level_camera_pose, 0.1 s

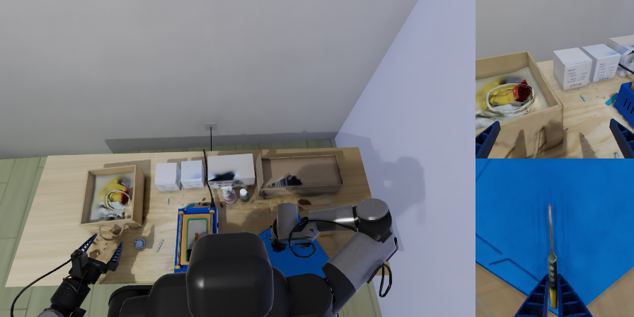R 151 1157 207, 0 100 0, -29 0 -96, 7. L -481 1009 176, 27 25 93, 96 -3 -27, 101. Camera 1205, -1 89 45, 100 1 0
R538789302500600500471500404007 L380752294527525593596497473101

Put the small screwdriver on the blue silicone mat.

R543789298500600500486500401000
